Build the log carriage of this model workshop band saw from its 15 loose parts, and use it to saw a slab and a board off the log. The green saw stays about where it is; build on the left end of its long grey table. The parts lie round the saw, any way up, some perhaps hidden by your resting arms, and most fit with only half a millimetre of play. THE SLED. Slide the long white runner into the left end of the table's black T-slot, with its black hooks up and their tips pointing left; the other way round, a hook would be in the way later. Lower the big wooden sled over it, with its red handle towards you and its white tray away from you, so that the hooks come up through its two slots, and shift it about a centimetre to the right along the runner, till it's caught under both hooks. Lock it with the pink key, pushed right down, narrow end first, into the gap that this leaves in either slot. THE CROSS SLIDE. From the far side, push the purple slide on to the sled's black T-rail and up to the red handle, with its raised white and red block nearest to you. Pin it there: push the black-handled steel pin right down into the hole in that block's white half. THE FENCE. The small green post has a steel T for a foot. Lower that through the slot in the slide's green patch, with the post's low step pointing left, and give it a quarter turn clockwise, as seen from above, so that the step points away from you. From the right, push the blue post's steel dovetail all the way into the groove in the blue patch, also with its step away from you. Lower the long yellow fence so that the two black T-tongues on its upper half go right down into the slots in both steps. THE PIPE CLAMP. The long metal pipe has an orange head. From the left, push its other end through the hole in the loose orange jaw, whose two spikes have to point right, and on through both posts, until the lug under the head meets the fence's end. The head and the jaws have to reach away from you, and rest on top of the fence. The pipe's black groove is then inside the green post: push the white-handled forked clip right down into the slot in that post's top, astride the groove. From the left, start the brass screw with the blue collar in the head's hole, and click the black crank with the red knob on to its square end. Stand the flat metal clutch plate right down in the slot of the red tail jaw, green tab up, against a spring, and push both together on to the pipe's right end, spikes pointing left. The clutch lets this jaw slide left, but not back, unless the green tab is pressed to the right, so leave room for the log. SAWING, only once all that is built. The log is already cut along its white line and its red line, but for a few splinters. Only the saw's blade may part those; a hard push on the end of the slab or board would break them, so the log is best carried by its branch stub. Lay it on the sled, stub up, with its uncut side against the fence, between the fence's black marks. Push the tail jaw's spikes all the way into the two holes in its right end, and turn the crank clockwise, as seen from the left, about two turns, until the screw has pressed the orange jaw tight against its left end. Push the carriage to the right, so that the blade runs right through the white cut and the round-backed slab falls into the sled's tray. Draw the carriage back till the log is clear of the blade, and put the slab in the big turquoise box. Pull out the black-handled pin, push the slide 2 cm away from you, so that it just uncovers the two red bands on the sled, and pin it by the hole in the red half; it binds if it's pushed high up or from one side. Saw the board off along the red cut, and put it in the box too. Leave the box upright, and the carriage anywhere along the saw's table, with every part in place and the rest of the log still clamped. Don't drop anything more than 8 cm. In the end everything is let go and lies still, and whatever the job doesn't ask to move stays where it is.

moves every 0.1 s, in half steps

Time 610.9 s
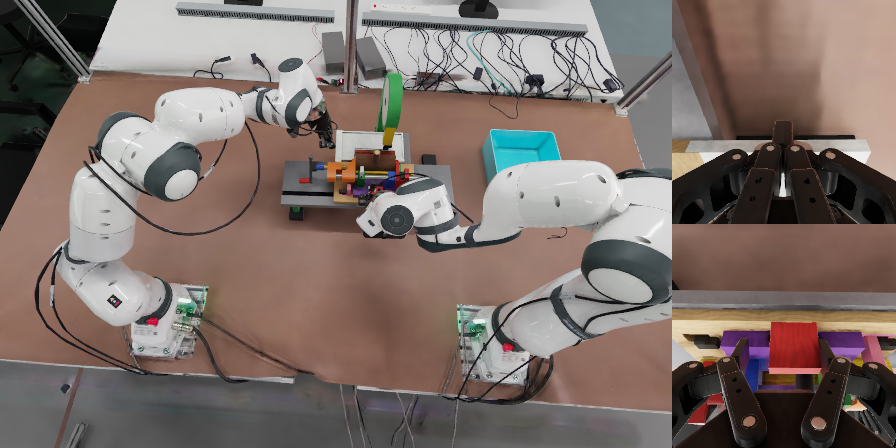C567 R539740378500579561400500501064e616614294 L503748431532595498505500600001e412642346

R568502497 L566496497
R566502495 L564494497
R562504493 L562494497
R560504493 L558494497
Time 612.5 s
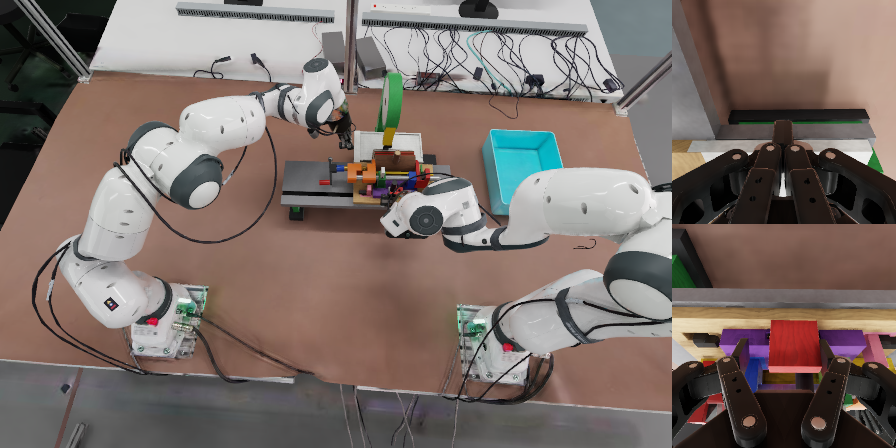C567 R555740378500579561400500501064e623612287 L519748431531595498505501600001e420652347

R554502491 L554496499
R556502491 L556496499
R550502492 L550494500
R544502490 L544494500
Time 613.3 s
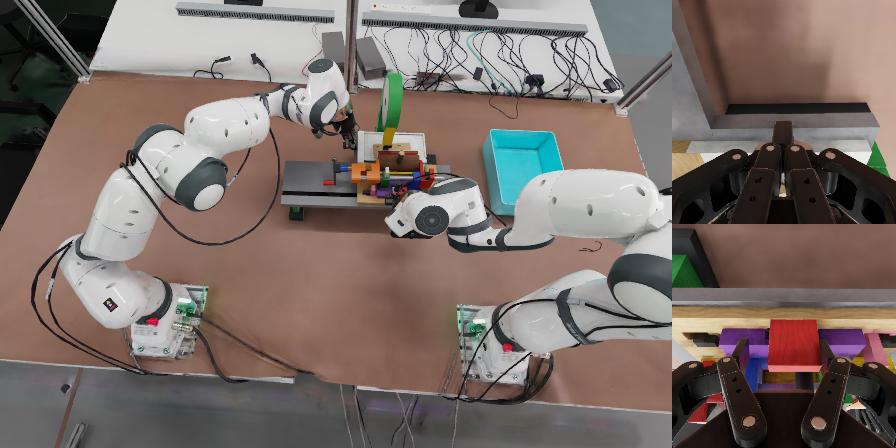C567 R558740378500579561400499501064e624612286 L522748431531595498505500600000e421654348

hold
hold
hold
R504504496 L504498500502498500500
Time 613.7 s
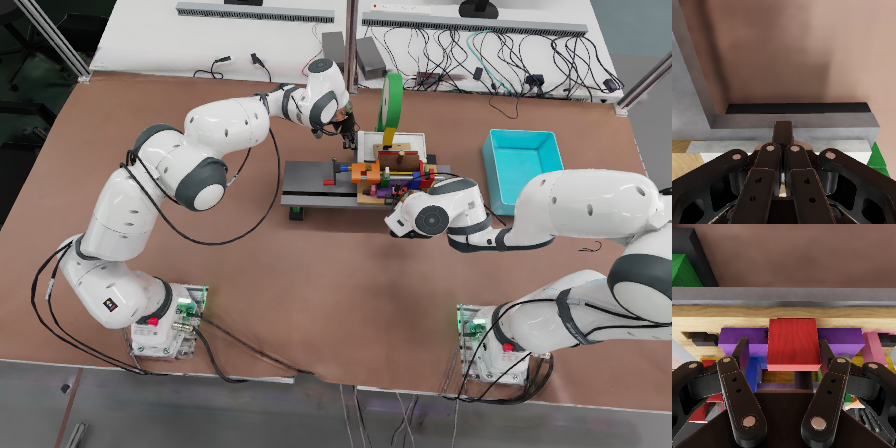C567 R557740378500579561400499501064e624612286 L522748431531595498505501600001e421654348

R508504494 L508496502502496500500
R509506490 L508496500
R511508487500502500500 L508496500
R515506487 L512496501
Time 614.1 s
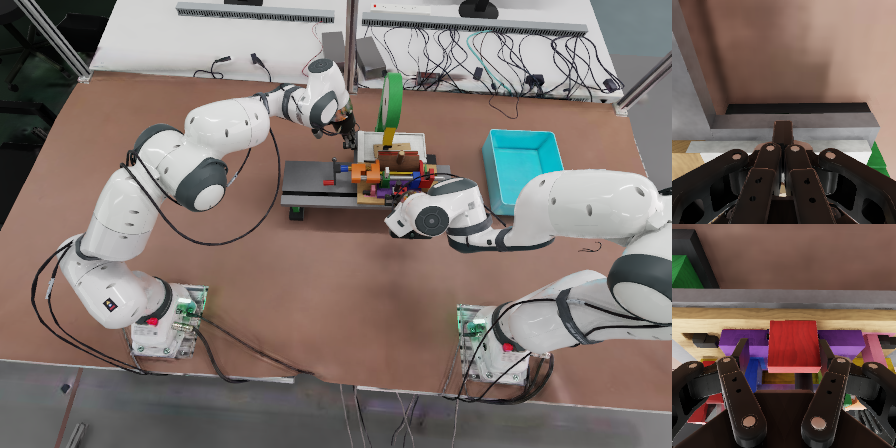C567 R558740377500579561400500501064e624612286 L522748431531595498505500600000e421654348

R519506489 L516496501
R524502493 L522496501
R528502493 L526496501
R534502492 L532496500
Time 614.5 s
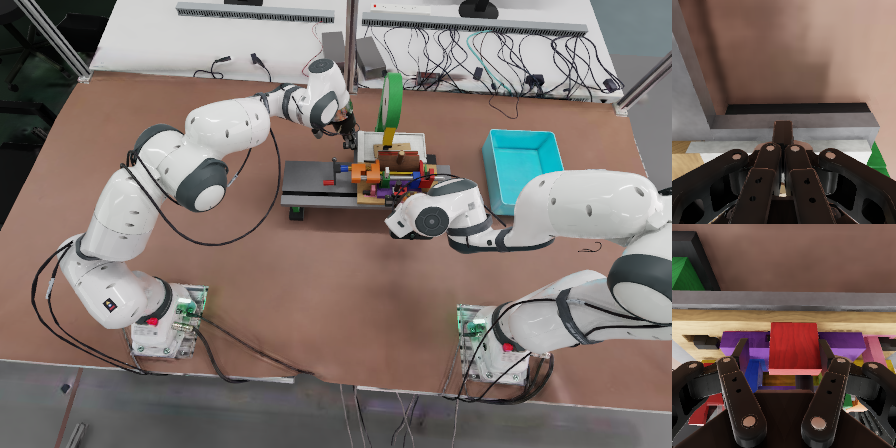C567 R558741377500579561400500501064e624612285 L522748431531595498505500600001e422654347

R538502492 L536496500
R538502492 L536496500
R538502492 L536496500502494498500
R538502492 L536496500502494498500
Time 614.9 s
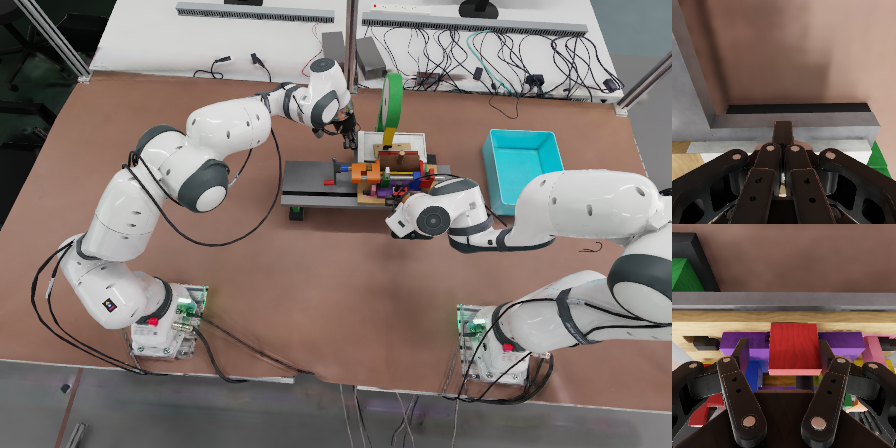C567 R558741377500580561400499501064e624612285 L522748431530595498506500600000e422655347

R538502492 L536496500502494496500
R534502492 L534498500502494496500
R530502493 L528500501502494498500
R522502495 L522498503502492498500
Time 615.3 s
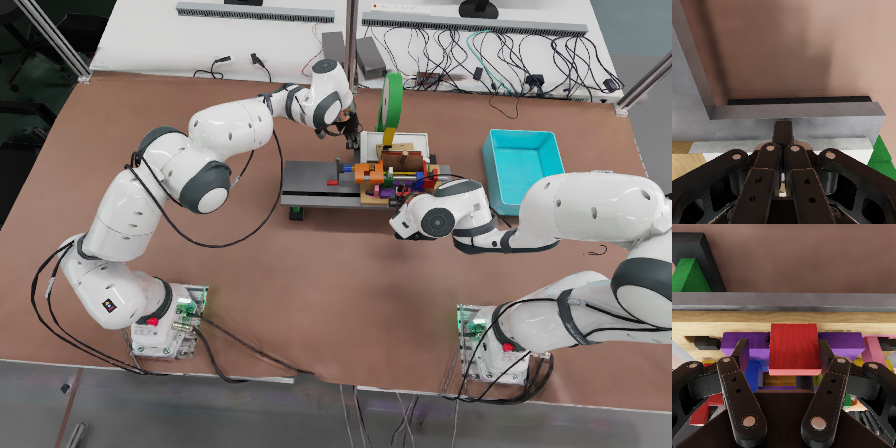C567 R561741377500579561400499501064e625612284 L524748430531595498507500600000e423656347

R516502495 L516498503500492498500
R514502497 L514498505500492500500
R512502497 L512498505500492500500
R512502497 L512498505500492500500
R512502497 L512498505500494500500
R512502497 L512498505500494500500
R512502497 L512498505500494500500
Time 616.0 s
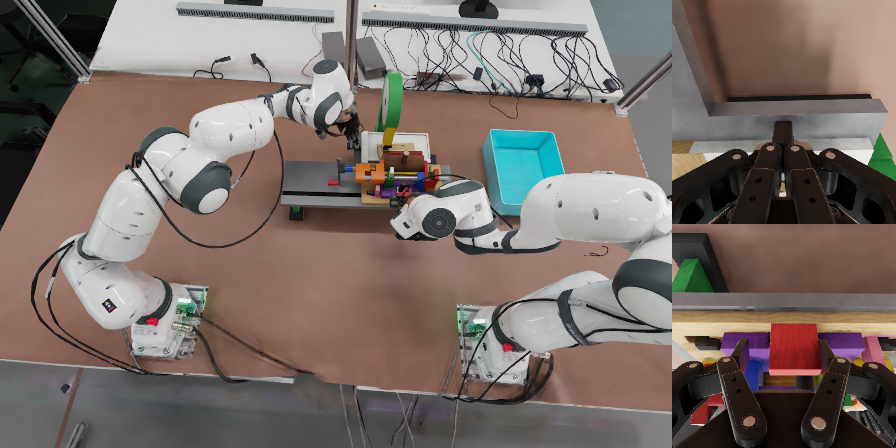C567 R561741376500579561400499501064e625612283 L525748430531595499506500600000e423656347

R510502498 L510498505500494500500
R508502498 L508498506500494500500
R506502498 L506498506500494500500
R504502498 L504498506
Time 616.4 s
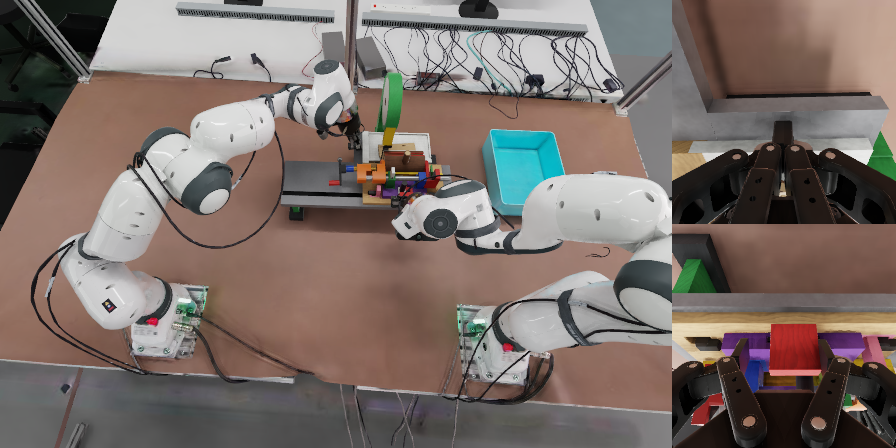C567 R562741376501579561400499502064e625612283 L526748430532595499506500600001e424657347

L502498504
L502498504
L502498504
L502498504
L502498504
L502498504
L502498506
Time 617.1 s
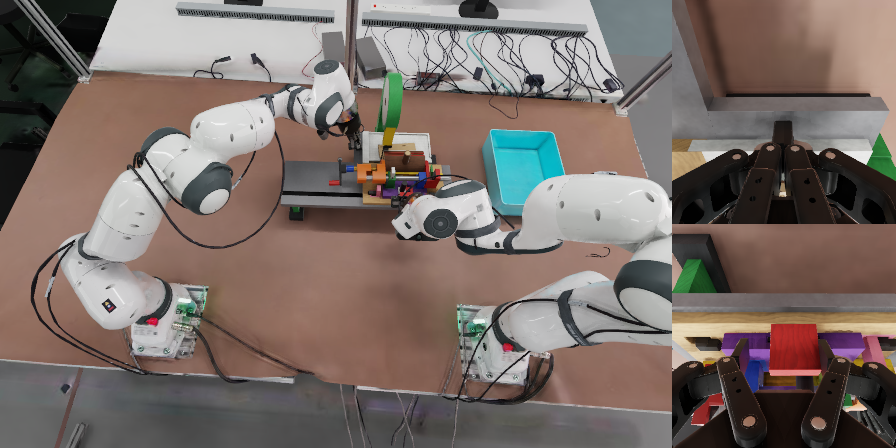C567 R562741376501579561400499502064e625612283 L526748430532595499504500600001e424657347

L502498506
L502500504
hold
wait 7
R496502498 L496490502502500510500
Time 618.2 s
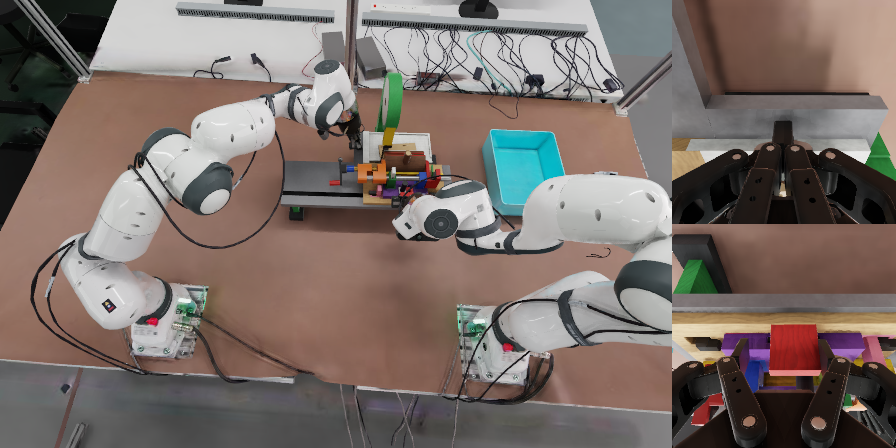C567 R563741376501579561400499502064e626612283 L526748430532595499503500600001e424658347

R494502498 L494480502503500518500
R490502500 L492472500501500526500
R488500501 L488468503501500530500
R484500503 L502476504501500520500
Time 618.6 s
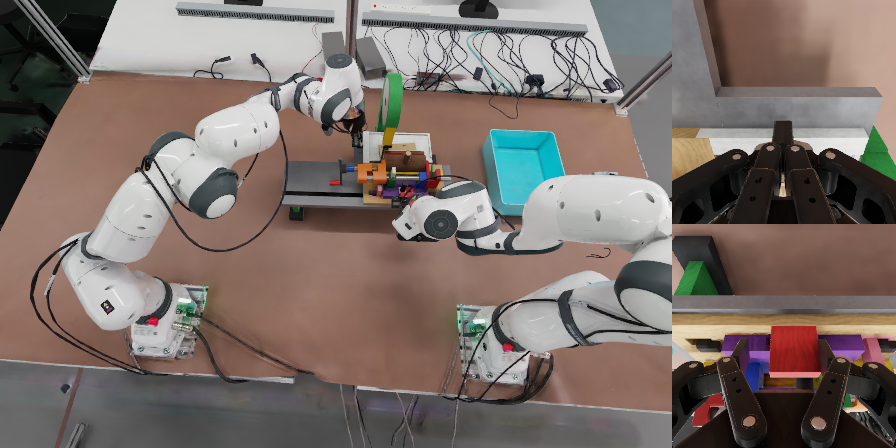C567 R563741376501579561400499502064e626612283 L527743429522598500503499600001e426661347

R482500503 L516490509500500506500
R482500503 L527502511500500496500
R482500503 L528508509500500492500
R482500503 L532504504498500490500
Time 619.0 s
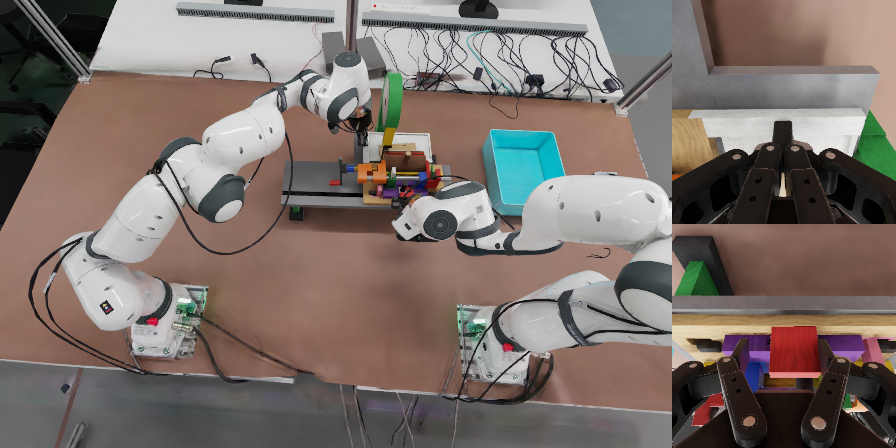C567 R563741376501579561400500502064e625612283 L531743430522597502503498600001e429667347

R482500503 L538498500495500486500
R482500503 L544494498495500484500
R482500505 L546494500495500482500
R482500505 L532496500495500486500
